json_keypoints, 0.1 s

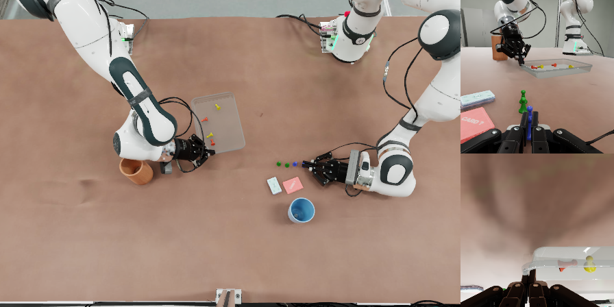R 488 -58 31, -16 73 -67, -98 -21 0, 4. L 534 293 23, -29 -95 -14, -96 29 3, 8. Camera 866 32 1037, -35 -2 -94, 0 100 -2
{"right": {"points": [507.5, -145.4, 110.4, 500.0, -55.3, 30.6, 476.5, -60.5, 30.6]}, "left": {"points": [568.7, 406.9, 39.8, 520.7, 297.3, 23.2, 547.4, 289.3, 22.5]}}

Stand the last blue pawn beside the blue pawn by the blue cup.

{"right": {"points": [507.6, -145.4, 110.3, 498.1, -55.7, 30.5, 478.5, -60.0, 30.5]}, "left": {"points": [565.4, 405.9, 43.6, 517.7, 296.6, 26.8, 536.9, 290.1, 26.8]}}
